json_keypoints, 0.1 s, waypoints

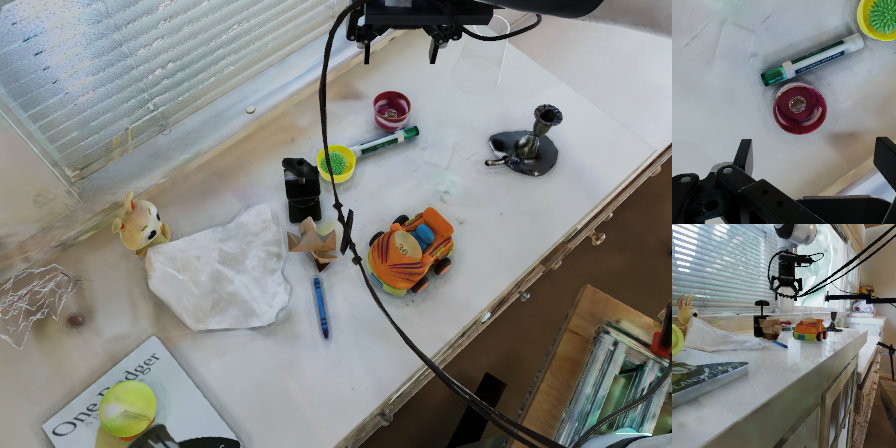R 543 -286 134, 0 0 -100, 83 56 0, 87. Camera 323 208 666, 25 -38 -89, -84 -55 0
{"arm": {"points": [543.1, -285.6, 254.0, 498.2, -315.2, 134.2, 586.9, -256.0, 133.8]}}

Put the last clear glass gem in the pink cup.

{"done": true}
